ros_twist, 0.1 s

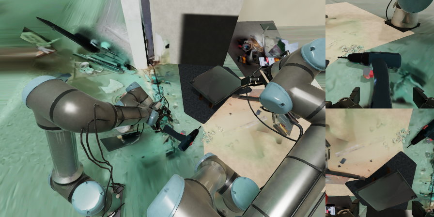R 369 -367 433, 48 -1 -88, 1 100 -1, 87. L 382 -17 77, -46 -61 -64, -80 60 0, 88. Camera -103 12 963, 57 0 -82, -2 -100 -1

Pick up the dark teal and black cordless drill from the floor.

right_twist: {linear: {x: 0.000, y: 0.000, z: 0.000}, angular: {x: 0.00, y: 0.00, z: 0.00}}
right_gripper: {position: 0.087}
left_twist: {linear: {x: -0.016, y: -0.036, z: -0.043}, angular: {x: -0.01, y: -0.02, z: 0.06}}
left_gripper: {position: 0.088}
